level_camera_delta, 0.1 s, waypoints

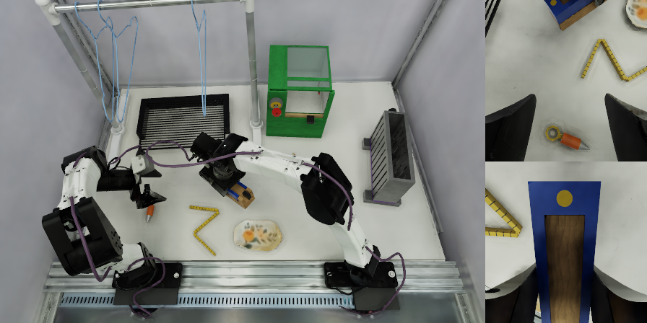R -79 890 426, -18 96 22, 67 -4 74, 46. L -278 833 405, 83 49 26, 30 -1 -95, 79. Camera 980, -4 87 50, 100 4 0

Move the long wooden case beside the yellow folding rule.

R457487506498458512454 L500500500500500500501
